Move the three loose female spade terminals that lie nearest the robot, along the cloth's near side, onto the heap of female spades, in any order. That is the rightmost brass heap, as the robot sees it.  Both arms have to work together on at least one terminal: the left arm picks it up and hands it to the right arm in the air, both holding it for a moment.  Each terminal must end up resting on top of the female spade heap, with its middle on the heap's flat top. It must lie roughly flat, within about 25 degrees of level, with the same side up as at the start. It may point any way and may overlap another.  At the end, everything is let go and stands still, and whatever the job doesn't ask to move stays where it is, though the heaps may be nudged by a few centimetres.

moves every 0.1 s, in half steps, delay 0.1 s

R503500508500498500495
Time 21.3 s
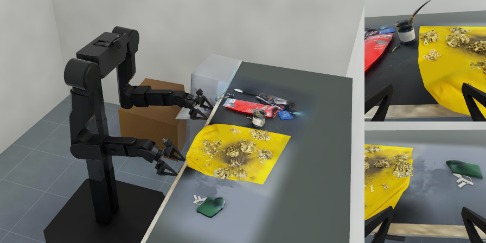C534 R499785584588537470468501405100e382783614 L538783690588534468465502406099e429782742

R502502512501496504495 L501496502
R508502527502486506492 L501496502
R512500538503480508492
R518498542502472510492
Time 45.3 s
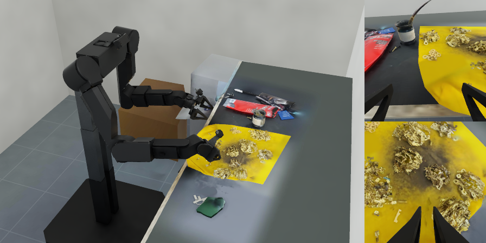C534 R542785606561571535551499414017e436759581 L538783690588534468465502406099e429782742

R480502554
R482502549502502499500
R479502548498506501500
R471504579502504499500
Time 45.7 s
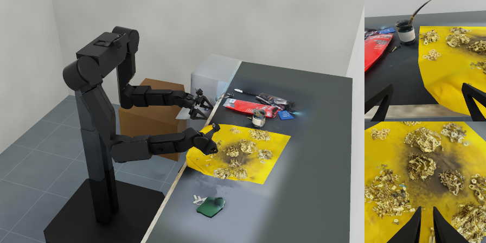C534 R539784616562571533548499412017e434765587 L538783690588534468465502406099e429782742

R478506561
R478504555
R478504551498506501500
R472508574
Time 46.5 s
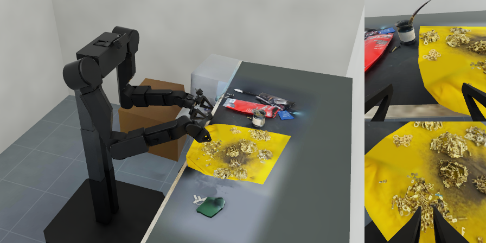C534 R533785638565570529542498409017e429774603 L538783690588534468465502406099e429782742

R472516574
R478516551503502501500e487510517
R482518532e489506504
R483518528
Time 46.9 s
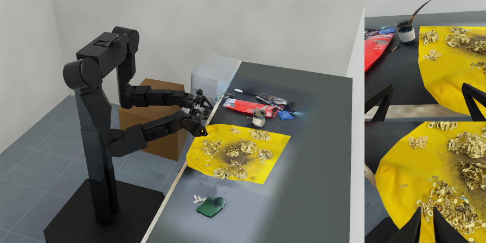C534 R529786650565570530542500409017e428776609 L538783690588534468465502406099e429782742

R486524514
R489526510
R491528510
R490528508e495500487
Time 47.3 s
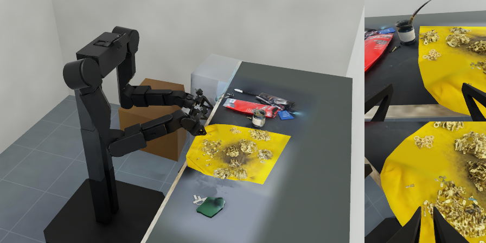C534 R529788652566569529542499409017e427776610 L538783690588534468465502406099e429782742

R491532503e496498482
R490532497
R494532477495502504500
R493528475495504504500
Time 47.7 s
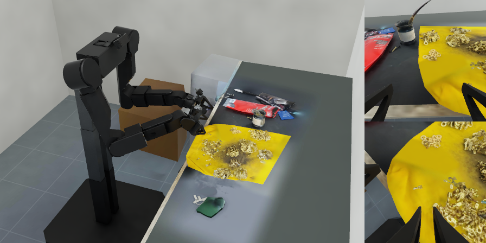C534 R528790656565569531543500410017e427776610 L538783690588534468465502406099e429782742

R494526479495502504500
R493524481e495496476
R493522481e495496476
R492520479
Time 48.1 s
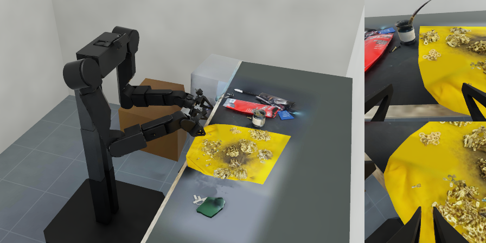C534 R527792656564570531543500410017e427776609 L538783690588534468465502406099e429782742

R496516478
R496516478
R496516478
R496516478
R496516478
R497516480
R496512484
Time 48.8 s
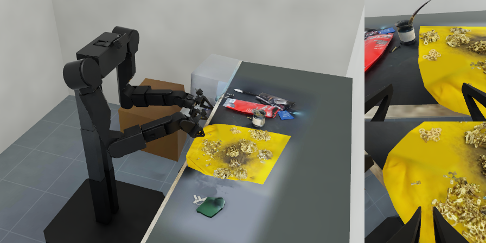C534 R527793654564571530542500409017e427776608 L538783690588534468465502406099e429782742

R498506494
R499504496
R499502496
R499504496
R499504496
R499504496
R499504496
R499504496
R499504496
R499504496
hold
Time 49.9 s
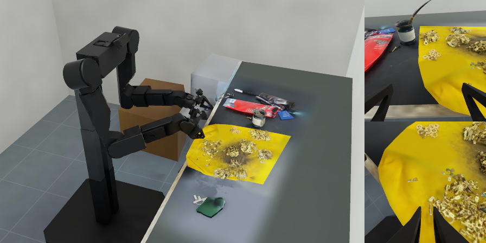C534 R527794654564571529542499409017e426776607 L538783690588534468465502406099e429782742

hold
hold
R499502498500502500500
R499506498
R499510498500504500500
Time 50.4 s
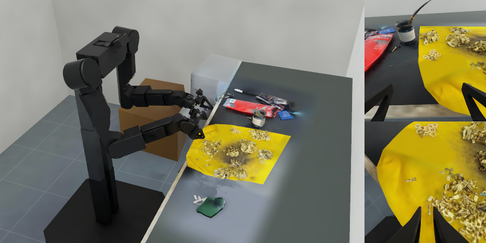C534 R527794653564571529541499409017e426776607 L538783690588534468465502406099e429782742

R499512498500506500500
R498512501
R495514504500504500500
R493514505e499500496
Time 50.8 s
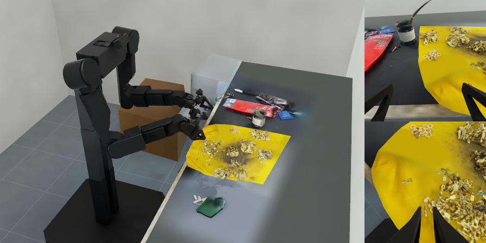C534 R528795651566570526538498407017e426776607 L538783690588534468465502406099e429782742

R493512509e500498494
R494506507
hold
hold
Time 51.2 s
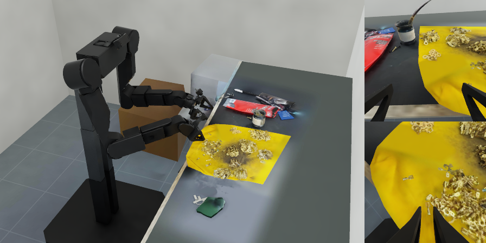C534 R527797653566570526538499407017e426776606 L538783690588534468465502406099e429782742

hold
R502500499
R501500502
R501502502
R501504502
R501508502
R499510503
R499510503
R498510501e503496490
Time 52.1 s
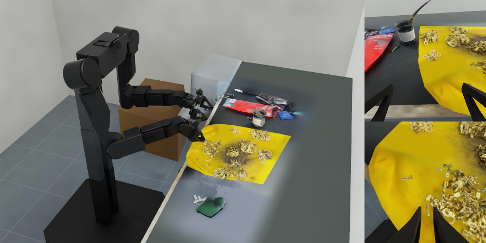C534 R528797653566570526537499407017e426776606 L538783690588534468465502406099e429782742

R497508503e504496492
R496508501
R494510502
R496510501
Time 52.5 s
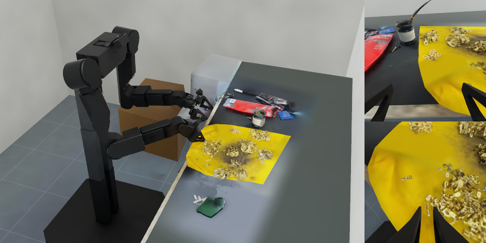C534 R528798653567569526537499407017e426776605 L538783690588534468465502406099e429782742

R496508501
R496508501
R496510501
R496510501
R496510501
R496510501
R496510501
R496510501
R496508501
R498506501
R498506501
R498506501
R500504500
R500504500
R500504500
R498506501
R498506501
R500506500
R500504500
R500504500
hold
R500502500
R500502500501502502495
R498502501501502502495
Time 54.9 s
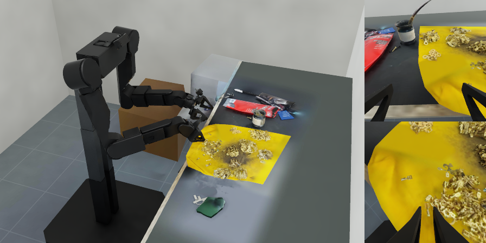C534 R527798653567570526537499407014e426776605 L538783690588534468465502406099e429782742

R500502500501500502494
R501500497501502502495
R502500495500502500495
R504500492
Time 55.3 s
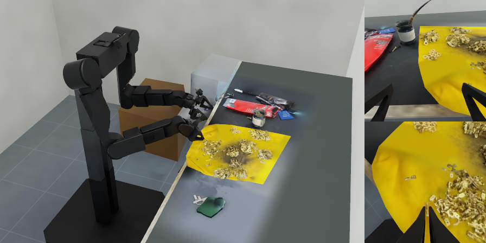C534 R527798654566570527539499408004e426776605 L538783690588534468465502406099e429782742

R504500492
R504500492
R504500492
R504496492500504500506
R504490492
R502486495
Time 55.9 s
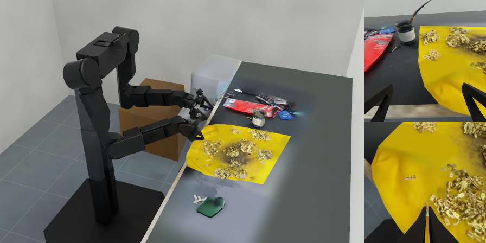C534 R527798654566570526538499408004e426776605 L538783690588534468465502406099e429782742

R503482497
R503482501
R502482506e506496493
R503482508e506496493
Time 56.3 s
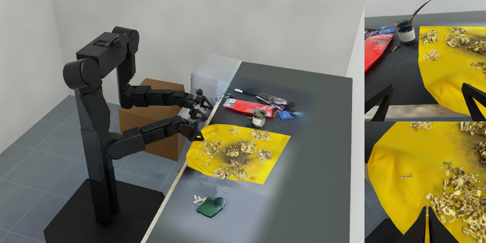C534 R527798652566571524535499406004e426776605 L538783690588534468465502406099e429782742

R499486509
R500488506
R500488506
R500488506
R500488506
R500488506
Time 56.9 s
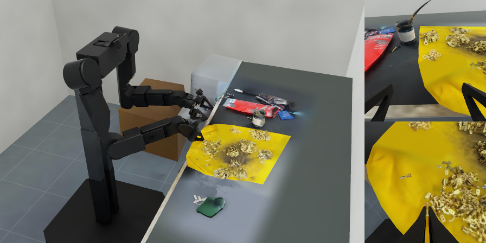C534 R527798652566571525536500407004e426776605 L538783690588534468465502406099e429782742

R502488506
R501490504
R503490503
R503490503
R503490503
R503490503
R503490503
R503490501
R503492501
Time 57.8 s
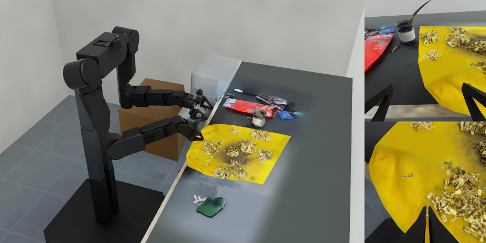C534 R527797653566571525536499407004e426775605 L538783690588534468465502406099e429782742

R502494499
hold
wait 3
R502492499
R502486499
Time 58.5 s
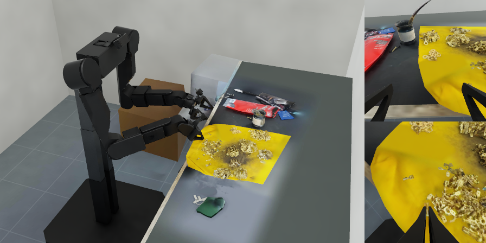C534 R527797653566571525536499407004e427775604 L538783690588534468465502406099e429782742

R504472492 L500500494501502502495
R506462487500498500500 L500502489501504504495
R513464461499496498500 L501502478503510508492
R521470437501496497500 L501500468504516511492
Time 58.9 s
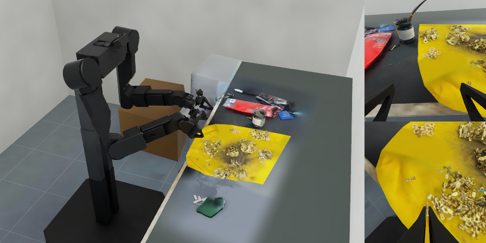C534 R527791652564571528540500408004e428774601 L537784688586538466463502407092e430782742

R524482414499498498500 L503498461505520513492
R526490414497498499500 L501500461507522514492
R521500430498498501500 L503498467506518511492
R521502430499498503500 L502502471506516511492
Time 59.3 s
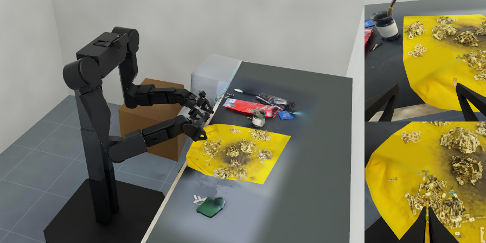C534 R531787638564570531544499410004e430769591 L537783681577547457450501413079e437782743

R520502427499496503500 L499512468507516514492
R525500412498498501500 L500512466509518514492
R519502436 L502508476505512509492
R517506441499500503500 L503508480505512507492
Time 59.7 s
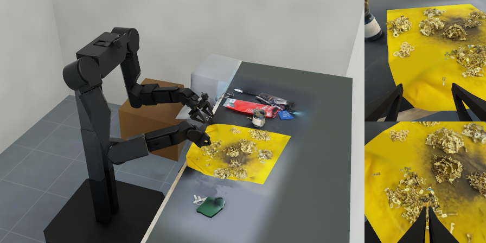C534 R535786625563571532547499412001e432763583 L537784676568555452442501419067e443781743

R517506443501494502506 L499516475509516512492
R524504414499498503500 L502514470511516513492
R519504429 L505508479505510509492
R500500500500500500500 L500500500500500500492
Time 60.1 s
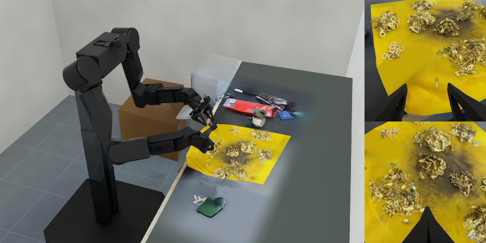C534 R538785614561571535550499414000e433759578 L536785671560561448434500424054e448780742

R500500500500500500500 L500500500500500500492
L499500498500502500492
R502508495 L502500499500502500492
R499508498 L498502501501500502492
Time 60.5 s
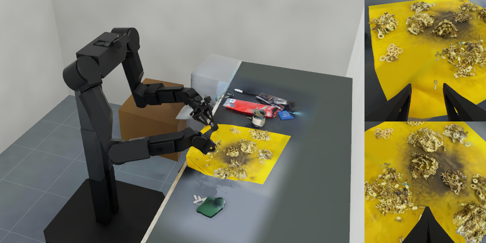C534 R538784614562570535551498414000e433758576 L536785671560561448435500424042e449780742

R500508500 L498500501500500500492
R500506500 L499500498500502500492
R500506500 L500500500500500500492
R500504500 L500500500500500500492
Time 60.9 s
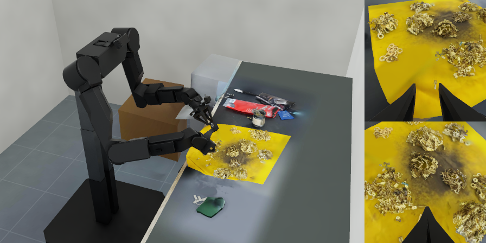C534 R538784614562571535551498414000e433758576 L536785671560561448435500424029e449780742

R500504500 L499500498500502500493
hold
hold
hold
